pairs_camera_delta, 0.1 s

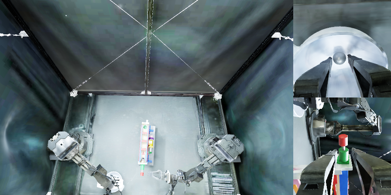R 16 432 956, -100 -7 1, 2 -36 -93, 22. L -214 542 1090, -3 45 89, -100 -2 -2, 24. Camera 1244, 2 -45 -89

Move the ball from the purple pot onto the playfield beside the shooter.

R: position x=+0 y=+0 z=+0 rotation rx=-0.1 ry=+0.0 rz=+0.0 grip=-1 | L: rotation rx=+0.1 ry=+0.0 rz=-0.1 grip=-24
